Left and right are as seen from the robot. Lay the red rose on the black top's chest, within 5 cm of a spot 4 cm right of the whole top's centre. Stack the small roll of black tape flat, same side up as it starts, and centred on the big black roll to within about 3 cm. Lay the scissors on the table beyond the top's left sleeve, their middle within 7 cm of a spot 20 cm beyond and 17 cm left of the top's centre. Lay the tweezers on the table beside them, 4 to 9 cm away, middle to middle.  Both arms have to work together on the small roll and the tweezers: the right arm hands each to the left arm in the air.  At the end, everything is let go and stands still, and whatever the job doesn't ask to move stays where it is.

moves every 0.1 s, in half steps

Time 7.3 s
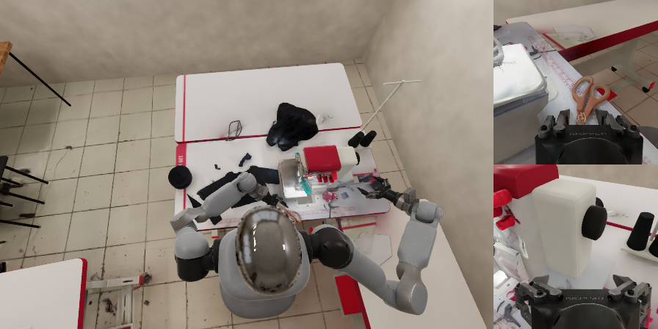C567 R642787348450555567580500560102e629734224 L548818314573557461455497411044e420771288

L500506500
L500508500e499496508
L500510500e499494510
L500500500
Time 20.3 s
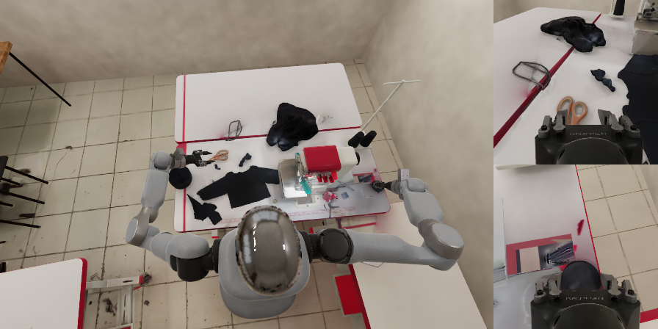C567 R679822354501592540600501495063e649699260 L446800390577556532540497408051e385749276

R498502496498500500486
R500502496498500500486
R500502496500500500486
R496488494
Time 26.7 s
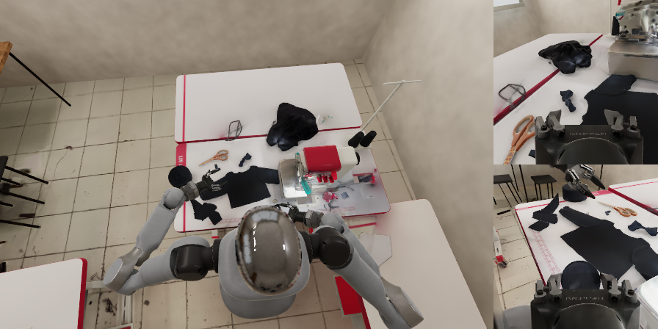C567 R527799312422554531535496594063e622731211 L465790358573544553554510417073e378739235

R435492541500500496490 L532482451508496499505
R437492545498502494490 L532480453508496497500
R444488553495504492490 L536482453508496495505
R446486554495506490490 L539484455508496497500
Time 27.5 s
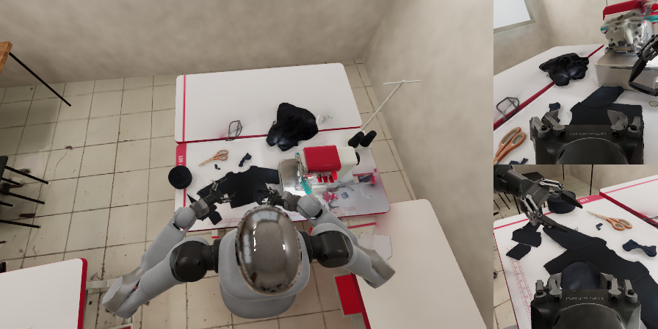C567 R505793331426558533540499592063e622756242 L476785344569537562560518422083e382736218

R507518564479518458490e617270936 L554500472508492495500
R563554555476524450490e573284831 L537498483506496498500
R588570573477532442490e529294783 L533502491504498498500
R591566585481534441490e495320733 L532504501506496498500
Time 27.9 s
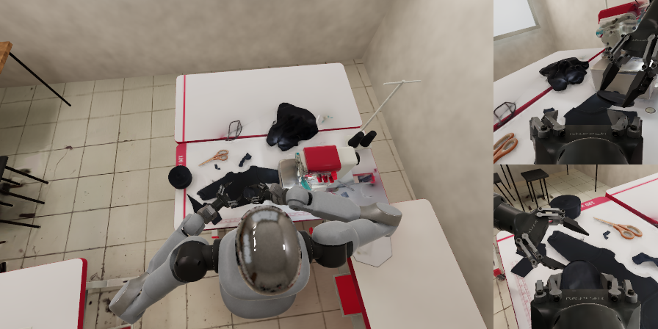C567 R494789335429565529541504591064e633738292 L485786340567533567564521426083e388740214

R575546584486530449490e471358687 L536506499506496496500
R555528564495520462490e472394625 L520504500
R517506543503508482490e474442574 L514504501
R489500519500502494490 L514504505502498500500
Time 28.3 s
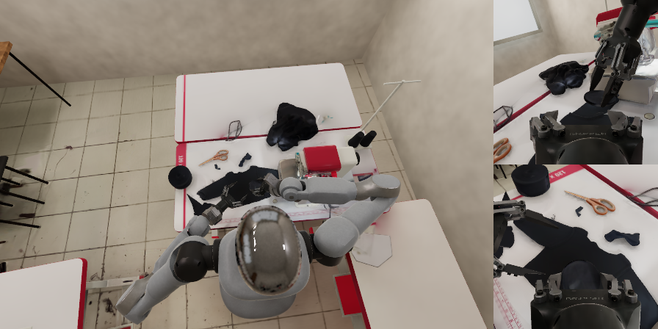C567 R501793345447578533552499585064e628721315 L490786340566530568565522427083e391744213

R485500513 L516506505e524524494
R487498511500502498490 L512508505502498500500e522520494
R489498509e483468533 L510506505
R488498505e483458535 L508506503
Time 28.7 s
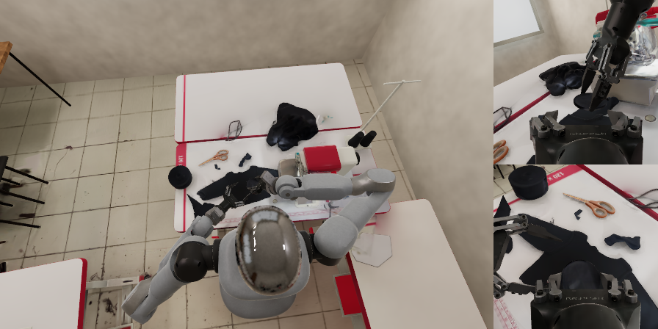C567 R498792348448578534553499585064e624718321 L492787340566530569566522428083e394748213

R495500508500502498490 L508504503502498500500
R493502507 L508506503
R490500505e482470526 L508504503
R494500504e488468521 L502504504
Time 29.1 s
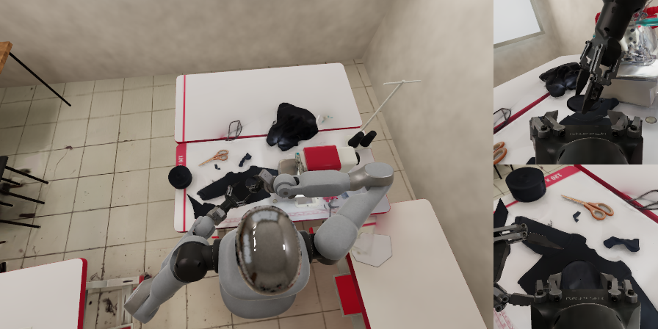C567 R496792349449579534554499584064e622714325 L494788341565529570566523429083e396749213

hold
R502504496
R500502496
R500502496
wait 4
L515502513
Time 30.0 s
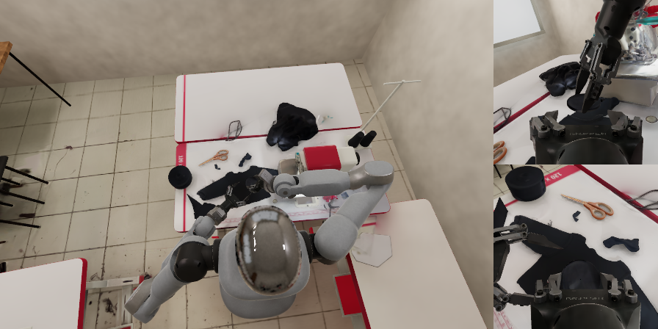C567 R496792349449579534554499584064e621712326 L494788342565529570566523429083e396750213

L526502524
L528502524
L515504511
L513506509
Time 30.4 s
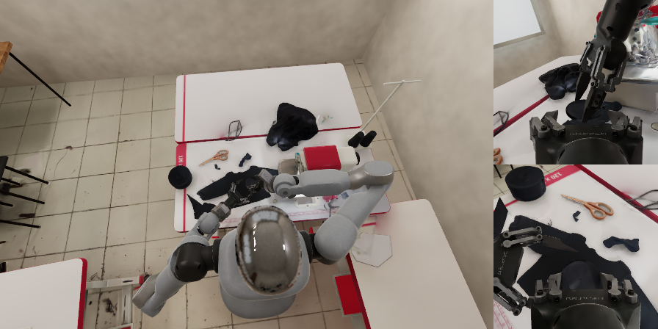C567 R496792349449579534554499584064e621712326 L498789346565529570567523429083e400756217

L513506511
L513504511
L509506509
L509506507
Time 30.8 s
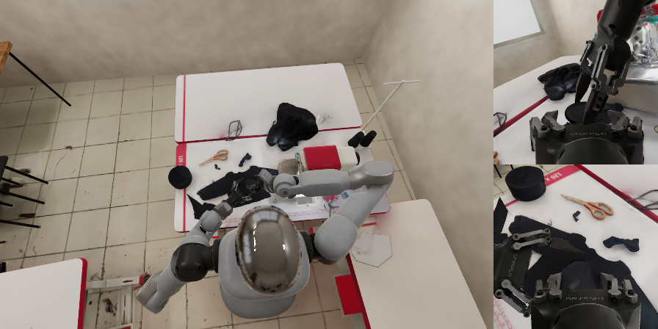C567 R496792349449579534554499584064e621712326 L500789348565529570567523429083e401759219

L509506507
L509506507
L509506507
L504504504
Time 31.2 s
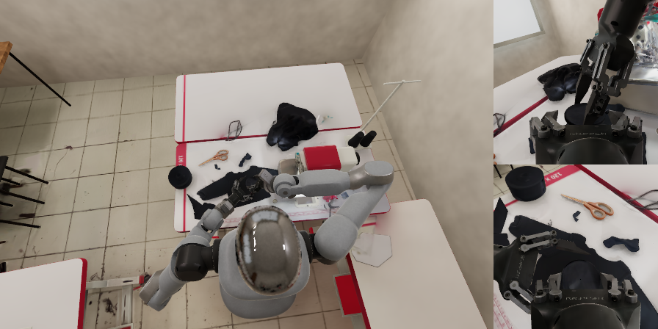C567 R496792349449579534554499584064e621712326 L502790350565529570567523429083e403761220

L502502500500500500466
L500502498500500500466
L500502498500500500476
L498500500500500500484
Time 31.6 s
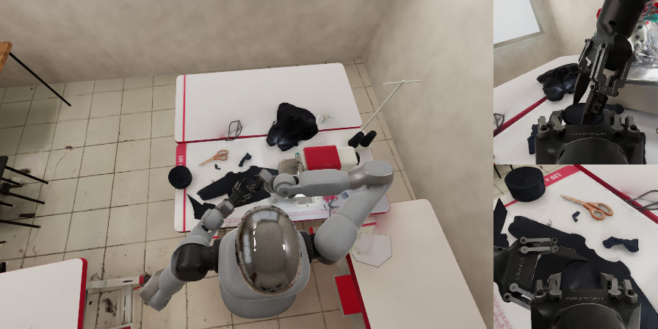C567 R496792349449579534554499584064e621712326 L502790349565529570566523429065e403761221

L498500500500500500484
L498500500500500500484
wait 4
R502500500500500498517
R502500500500500498517
R500500500500500500514
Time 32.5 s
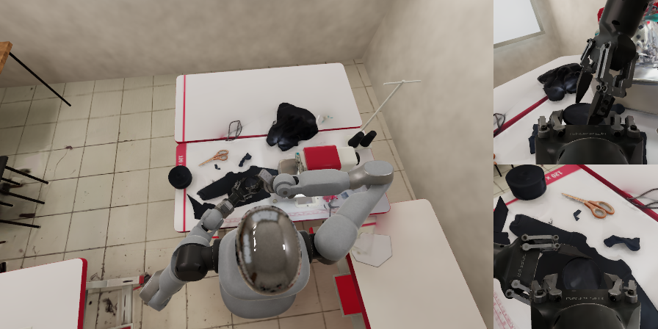C567 R496793349449579533554499584078e621712326 L502790350565529570567523429065e403761220

R500498504
hold
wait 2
R506490498 L500512500
R511480493 L496524502
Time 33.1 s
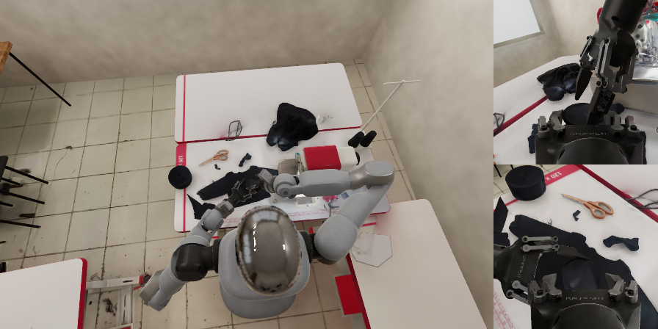C567 R497791348449579534554499584080e622711325 L502791350565529570566523429065e403761220

R518480497e514458495 L488516495
R522484500e515450493 L481502485
R540492495500498500500 L474492476
R549496484500496502500 L468488474
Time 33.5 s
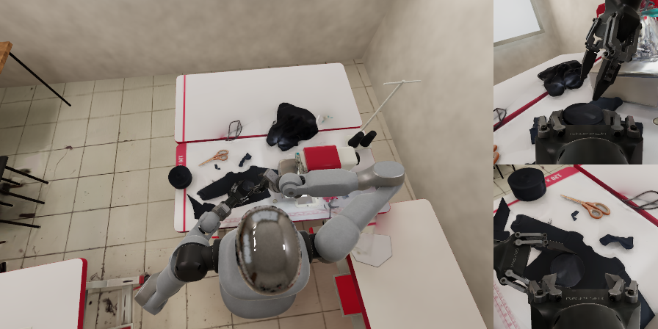C567 R501788348448579533553499585080e626705322 L498793347565529570566523429065e400758218

R539514463502490506500 L464490479500498498490
R522530444503484512500e540490447 L461490485
R514540429501484512494e532496451 L459494491500496498490
R515538431503484510494 L457494495
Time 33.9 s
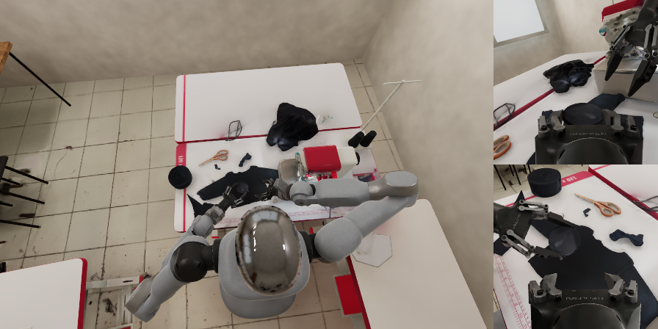C567 R507792340440573531545499589079e635703311 L490791344564528571568522430065e396750214

R512534427503482512493 L458496499498496498490
R514534429503484512500 L456498504498496498490
R520532428503486510495 L458498505500496496490
R522528428503486508500 L456504507
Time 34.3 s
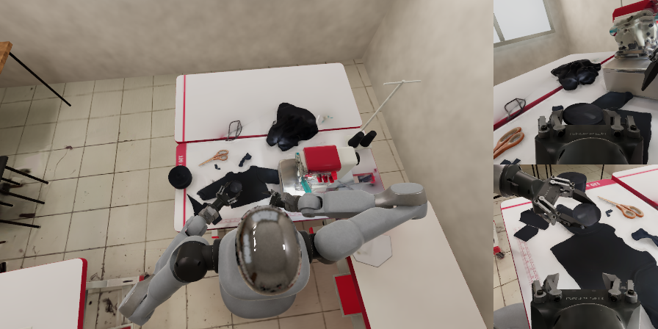C567 R509798325429565526532497595070e641704298 L481790345563527573571520432065e393745211

R531524431502488506494 L457506509498496498490
R539520437502490506500e530494417 L457504511498496498490e501492490
R550516444500492504494e530486401 L457502509498496496490e501494490
R556512453500496502500 L455502512498494496490
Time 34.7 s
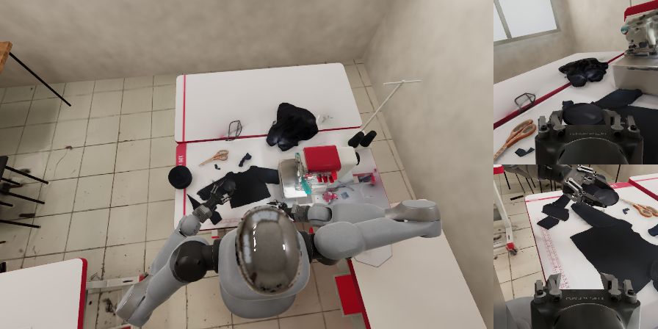C567 R517801312424561521524496597064e646702282 L472790347561526575573517434065e392743210

R564508467502500500495 L457504509
R568506469500500498500 L457504509498496498490
R570504476 L455504510
R571502484500504496500 L456504507498496498490
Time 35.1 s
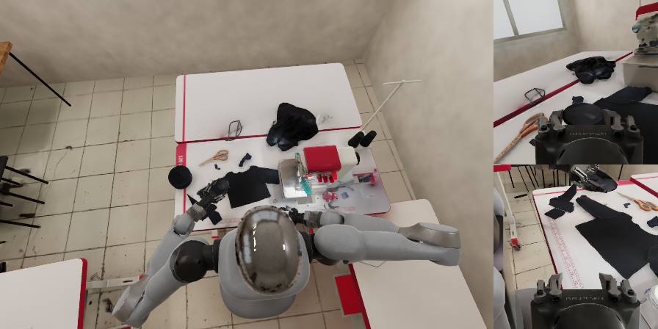C567 R530801306424562521522495597060e648695261 L463791349559526576575515436065e391741210

R573500490500506496495 L455504510498496496490
R574496494500506496495 L457504509498496496490
R576498500500506494494 L455504512
R576498502499506492500e482456445 L457504509498496498490
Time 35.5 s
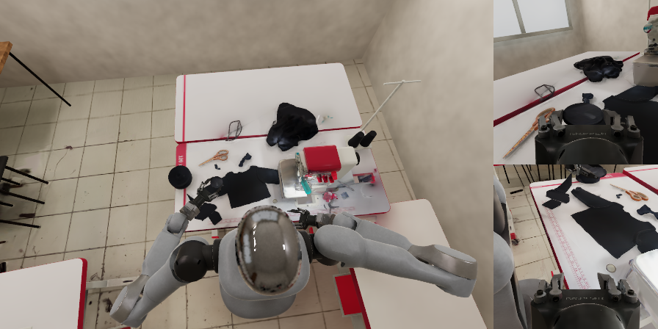C567 R542800305426563522525495597055e646688244 L456791351558526577577513437065e389740210

R577498506499506492500e483456459 L455504510498494498490e504500496
R575498504497506492500 L457504509498496496490
R575498510497506492500 L455502510500496496490
R575498512498508494500 L455504512500496498490
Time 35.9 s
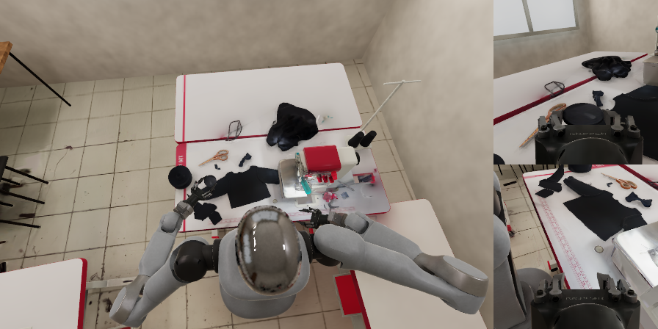C567 R557799305430567524528495596053e642681235 L447791353557525579579510440065e389739210

R575498514498508494494 L455504512498496498490
R575500514495506492494e491478489 L455502512498496498490
R574500518495506492494e494480498 L455500512500496498490
R574502518496506494500 L457500511500496496490
